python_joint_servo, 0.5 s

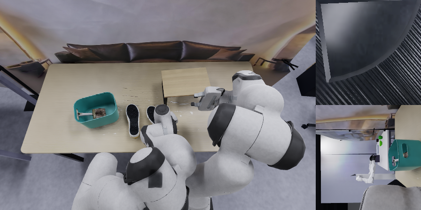R joints 3 5 -36 -141 64 70 -15, 375 -222 301, 1 100 0, 0 0 -100, 78. L joints 72 -39 -124 -143 -72 142 25, 304 -61 32, -7 -2 -100, 48 -88 -1, 78. Camera -14 -26 1065, 44 -1 -90, -4 -100 -1
right.servo_j([0.059, 0.085, -0.627, -2.463, 1.116, 1.225, -0.270])
right.gripper.move(0.078)
left.servo_j([1.252, -0.683, -2.171, -2.499, -1.264, 2.481, 0.445])
left.gripper.move(0.078)

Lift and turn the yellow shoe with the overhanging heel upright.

left.servo_j([1.275, -0.683, -2.183, -2.482, -1.263, 2.481, 0.447])
